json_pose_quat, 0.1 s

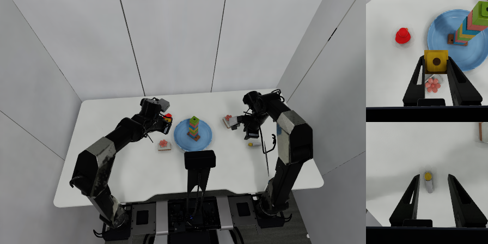R 291 -267 96, 6 9 -99, 99 -14 4, 43. L 340 92 166, 56 -44 -70, -62 -79 0, 31. Camera -151 44 878, 56 -3 -83, -7 -100 -1
{"right": {"position": [0.291, -0.267, 0.096], "rotation": [0.015, -0.754, -0.655, -0.051], "gripper": 0.043}, "left": {"position": [0.340, 0.092, 0.166], "rotation": [0.127, 0.872, -0.302, 0.363], "gripper": 0.031}}

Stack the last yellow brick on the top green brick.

{"right": {"position": [0.285, -0.294, 0.082], "rotation": [0.002, -0.740, -0.672, -0.019], "gripper": 0.042}, "left": {"position": [0.341, 0.057, 0.179], "rotation": [0.141, 0.860, -0.335, 0.358], "gripper": 0.019}}
